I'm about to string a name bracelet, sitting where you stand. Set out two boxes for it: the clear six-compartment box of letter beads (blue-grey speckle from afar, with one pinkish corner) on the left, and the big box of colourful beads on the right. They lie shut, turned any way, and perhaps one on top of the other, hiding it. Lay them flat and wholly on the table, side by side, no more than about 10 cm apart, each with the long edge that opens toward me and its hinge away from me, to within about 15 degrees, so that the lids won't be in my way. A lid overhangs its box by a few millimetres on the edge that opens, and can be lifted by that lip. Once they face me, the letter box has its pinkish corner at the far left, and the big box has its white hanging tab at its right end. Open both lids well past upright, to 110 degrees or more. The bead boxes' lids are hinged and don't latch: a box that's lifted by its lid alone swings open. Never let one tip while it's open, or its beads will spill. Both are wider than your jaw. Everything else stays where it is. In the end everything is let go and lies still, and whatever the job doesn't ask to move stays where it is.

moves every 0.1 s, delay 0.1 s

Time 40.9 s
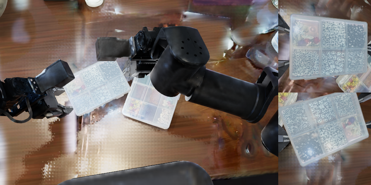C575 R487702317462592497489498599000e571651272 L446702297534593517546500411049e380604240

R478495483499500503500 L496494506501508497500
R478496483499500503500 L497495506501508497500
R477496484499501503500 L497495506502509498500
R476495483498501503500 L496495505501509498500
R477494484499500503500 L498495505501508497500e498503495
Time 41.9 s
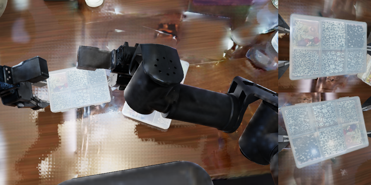C575 R477702310461592502504499600000e560655269 L432702301537593508521500402049e377604236

R476495484499501503500 L499496504500510497500
R474494484499502503500 L498496504500511497500
R478494487 L502497503501509498500
R479494487500500502500 L504497502500508498500
R479495487500501502500 L504496503500509497500
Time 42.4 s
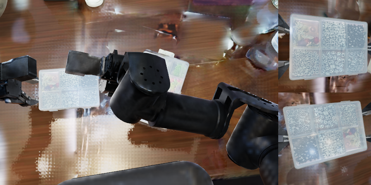C575 R471702307461592505510499599000e554657267 L425702303538593503508500400049e377604235

R481497490 L506499501500507497500
R486500492499498503500 L511503499500504497500
R489505493499497503500 L514508499500503497500
R489508493499497503500 L514511499501503497500
R489510493499497502500 L515512498500503497500
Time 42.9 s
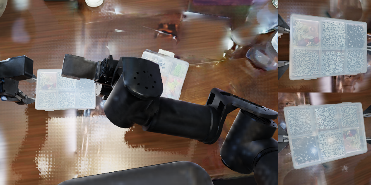C575 R469705306462592506513498599000e551658265 L423704304538592501503500400049e378605237

R489510493499498502500 L514512497500502497500
R489509493500498503500e495507488 L514512498500502497500
R489509493499497503500 L514512498500503497500
R489507492499498503500 L515509498500503497500
R489503493499498503500 L514506498500502497500
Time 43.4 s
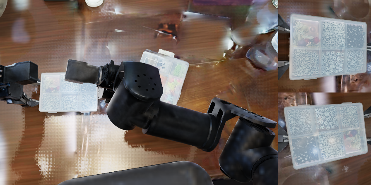C575 R469712305462592506512498599000e551661261 L423711304538592501503500400049e380608239

R494500494499497503500 L508503498500502497500
R501498494499497503500 L502500499500503497500
R504499494 L501499499500503498500
R508500497 L495501500e498505495
R513501500 L490502499e498506494
